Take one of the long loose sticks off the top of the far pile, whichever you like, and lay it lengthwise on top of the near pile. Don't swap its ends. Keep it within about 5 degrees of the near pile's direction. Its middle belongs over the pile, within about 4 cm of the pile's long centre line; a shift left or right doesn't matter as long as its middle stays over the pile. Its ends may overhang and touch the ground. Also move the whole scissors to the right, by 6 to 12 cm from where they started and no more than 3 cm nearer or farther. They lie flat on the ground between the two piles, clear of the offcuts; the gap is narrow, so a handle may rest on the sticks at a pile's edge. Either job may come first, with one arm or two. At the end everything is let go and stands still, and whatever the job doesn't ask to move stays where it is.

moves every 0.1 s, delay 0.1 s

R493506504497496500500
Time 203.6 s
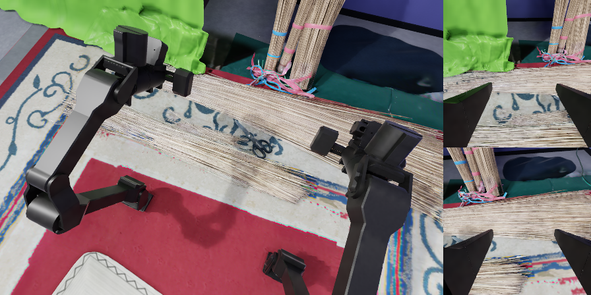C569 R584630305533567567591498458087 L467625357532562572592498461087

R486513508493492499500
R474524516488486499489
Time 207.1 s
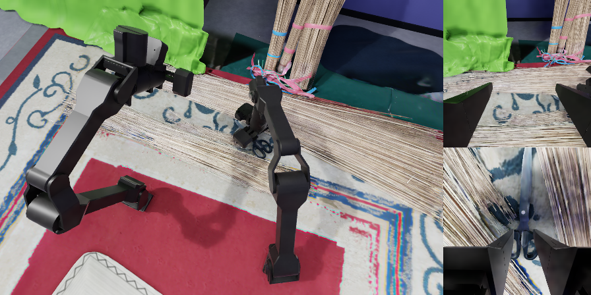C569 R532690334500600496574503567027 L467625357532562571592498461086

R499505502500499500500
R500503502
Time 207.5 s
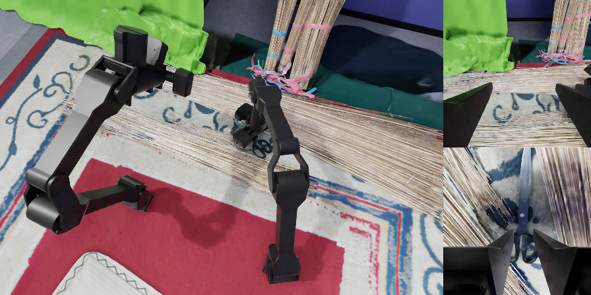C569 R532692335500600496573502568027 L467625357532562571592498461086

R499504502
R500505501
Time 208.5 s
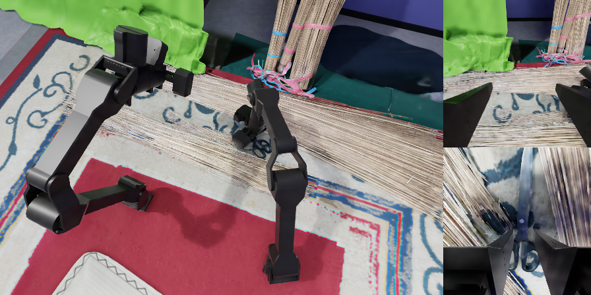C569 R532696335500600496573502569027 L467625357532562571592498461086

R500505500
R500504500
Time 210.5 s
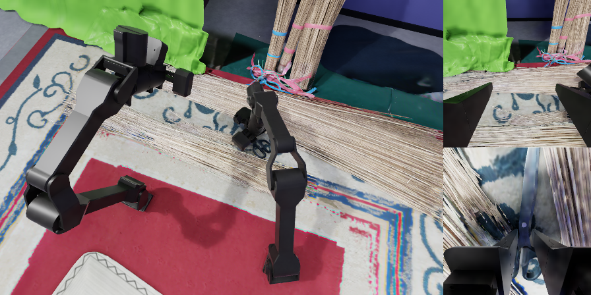C569 R532699336500600497573502569017 L467625357532562571592498461086

R500479500
R500482502
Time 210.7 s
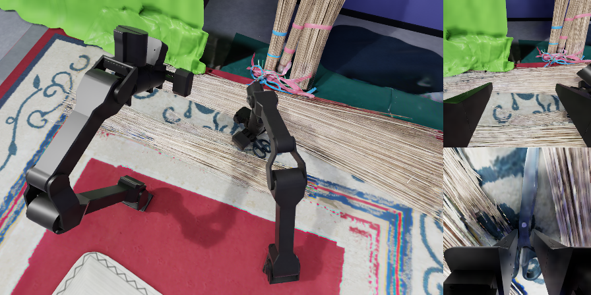C569 R532696336500600496573502569017 L467625357532562571592498461086

R500491501
hold
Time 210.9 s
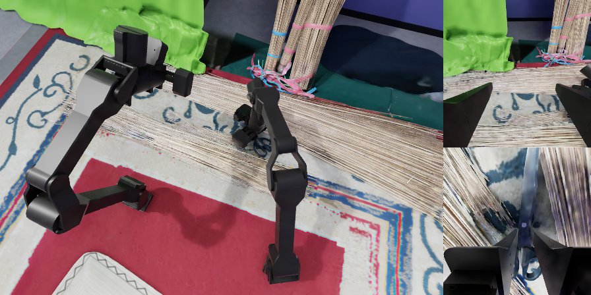C569 R532694335500600496573502569017 L467625357532562571592498461086

hold
R500498501
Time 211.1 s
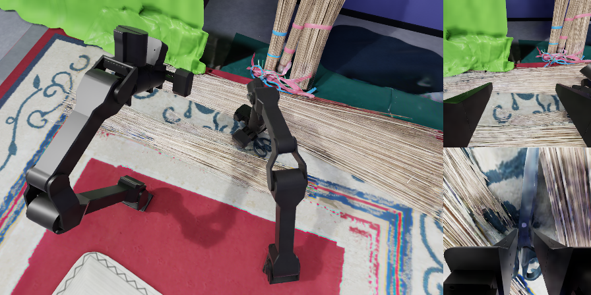C569 R532694335500600496573503569017 L467625357532562571592498461086

hold
R510499497500498500490
R519498493500495500490
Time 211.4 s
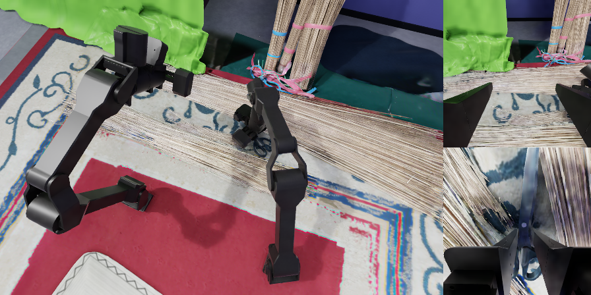C569 R532694335500600496572503569017 L467625357532562571592498461086

R533499488500492500490
R540498485500490500490
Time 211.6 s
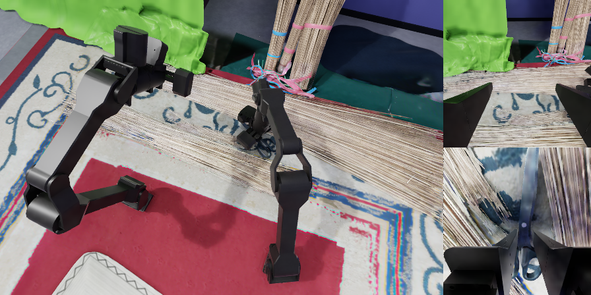C569 R538693333500600496568503573017 L467625357532562571592498461086

R538501485500490500490
R532503488500491500490
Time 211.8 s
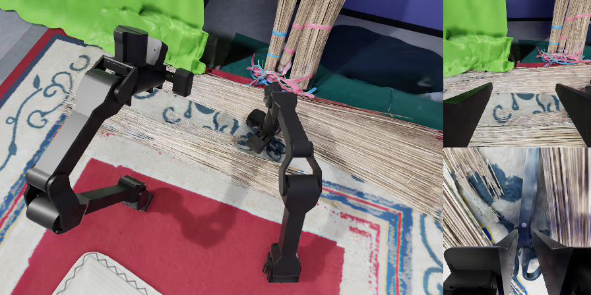C569 R547693330499600496563503578017 L467625357532562571592498461086

R520507493500495500490
R512510495
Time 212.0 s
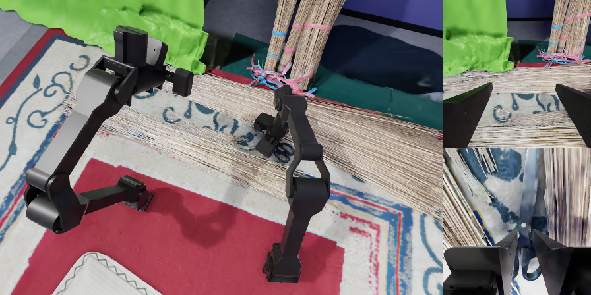C569 R552695328499600496559504580017 L467625357532562571592498461086

R505512498
R504513499
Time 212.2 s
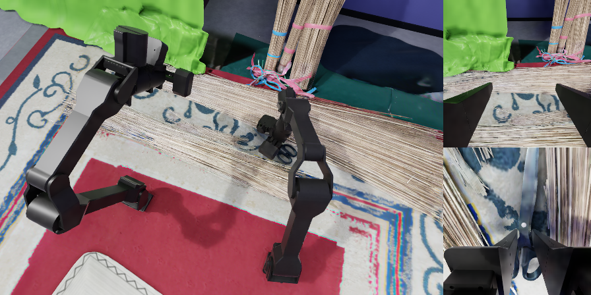C569 R553697327499600496560504580017 L467625357532562571592498461086

R502507500
R500503499
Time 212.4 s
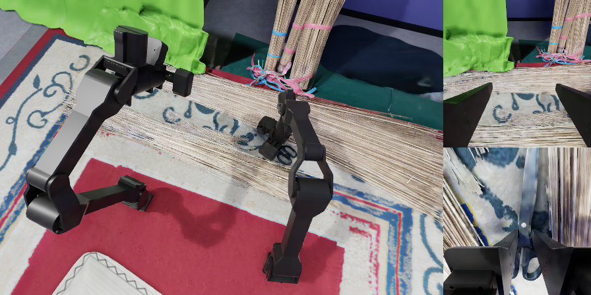C569 R553698327499600496560504580017 L467625357532562571592498461086

hold
hold
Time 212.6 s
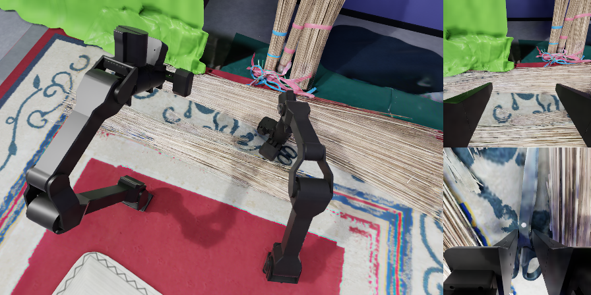C569 R553698327499600496560504580017 L467625357532562571592498461086

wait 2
R500500500500499500514
R501500500500499500512
R500500500501500500511
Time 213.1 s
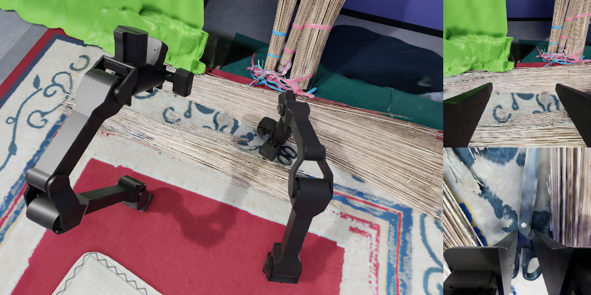C569 R553698327499600496559504581029 L467625357532562571592498461086

R500500500
hold
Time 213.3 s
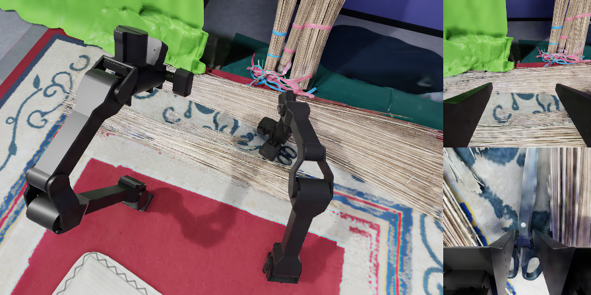C569 R553698327499600497559503581027 L467625357532562571592498461086

hold
hold
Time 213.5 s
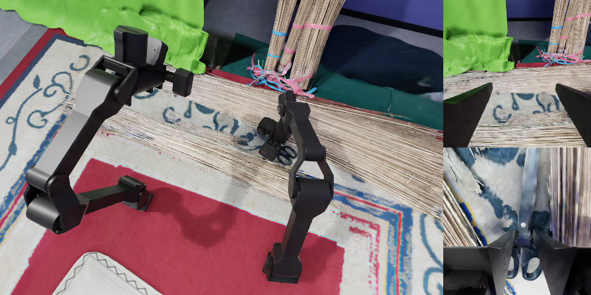C569 R553698327499600497559503581027 L467625357532562571592498461086

hold
R500491500
R500481500
R499468507
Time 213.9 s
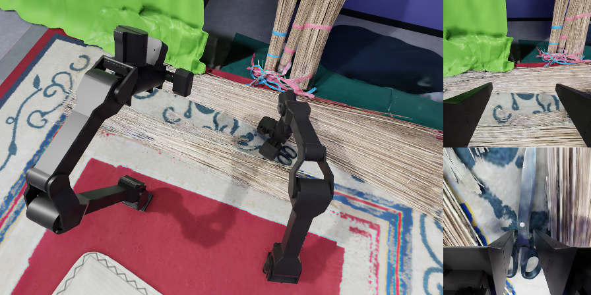C569 R553693328499600497559503581027 L467625357532562571592498461086

R500461513
R499469532508495495496
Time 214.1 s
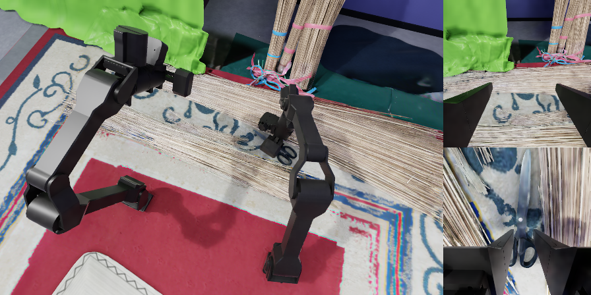C569 R553687331499600498559502581027 L467625357532562571592498461086

R499482546516491489500
R499495550518490488495
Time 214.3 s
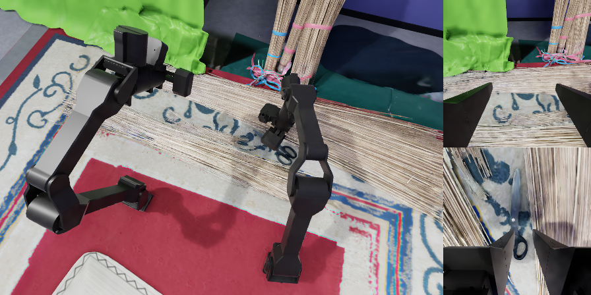C569 R553684339505600508554491584021 L467625357532562571592498461086

R500502545516491489500
R500505533512494493500
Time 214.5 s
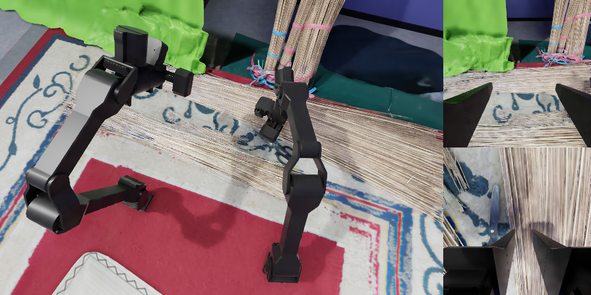C569 R552685350512597521546475585018 L467625357532562571592498461086

R500503523508495495500
R500502511504497497500
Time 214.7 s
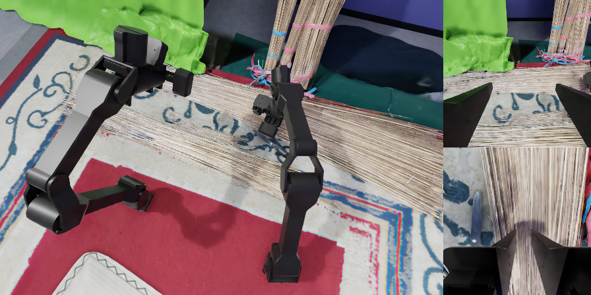C569 R552685353514596526543471585019 L467625357532562571592498461086

R500500504
hold
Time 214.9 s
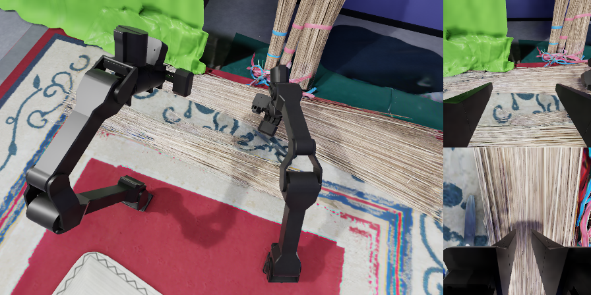C569 R552686354515595527542469586019 L467625357532562571592498461086

hold
hold
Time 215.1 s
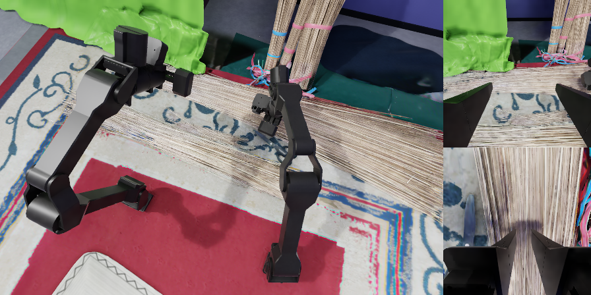C569 R552686354515595527542469586019 L467625357532562571592498461086

R501501501
R502501502
R502502503500501500500
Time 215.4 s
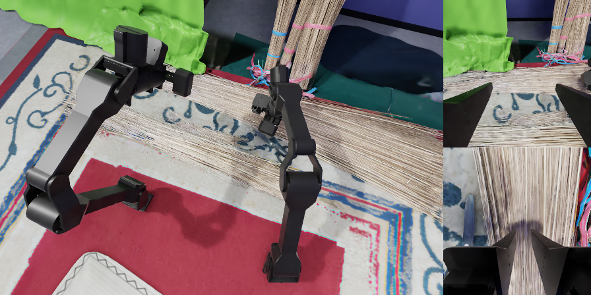C569 R553686355515595527542469585019 L467625357532562571592498461086

R502503503
R501502503
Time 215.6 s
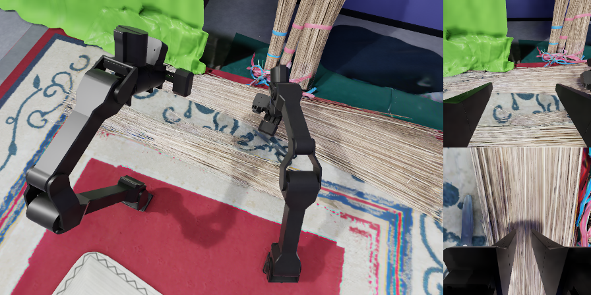C569 R553686355515595527542469585019 L467625357532562571592498461086

R502503503
R502503503
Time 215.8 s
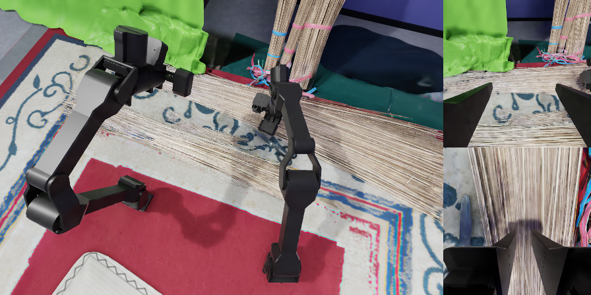C569 R553687356515595527542469585019 L467625357532562571592498461086

R501504503500501500500
R501504503
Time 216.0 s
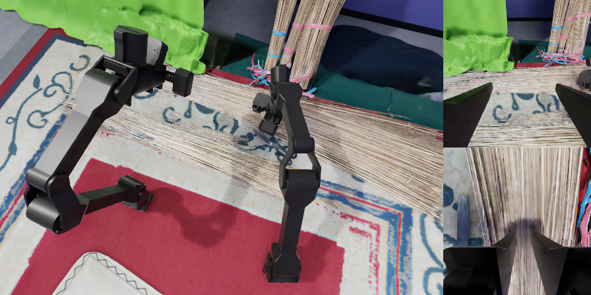C569 R553687356515595527542469585019 L467625357532562571592498461086

R501504502
R501504502
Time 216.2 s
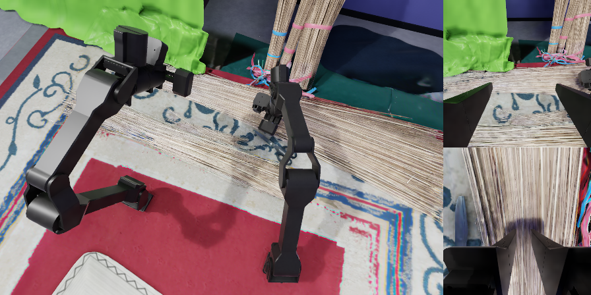C569 R553688357515595527543469585019 L467625357532562571592498461086

R501504502
R501504502
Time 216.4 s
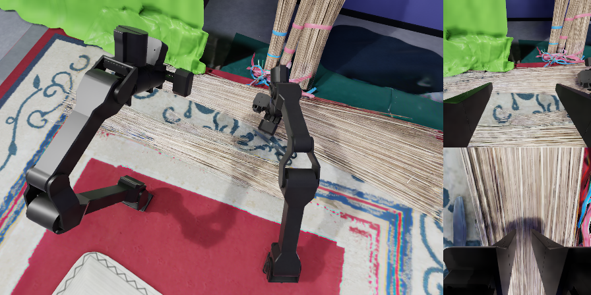C569 R554689357515595527543469585019 L467625357532562571592498461086

R501505501
R501504501
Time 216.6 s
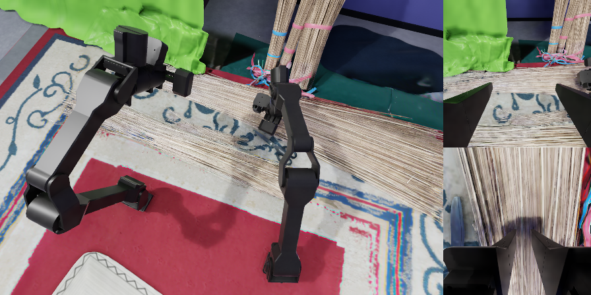C569 R554690357515595527543469585019 L467625357532562571592498461086

R501503501
R500503501
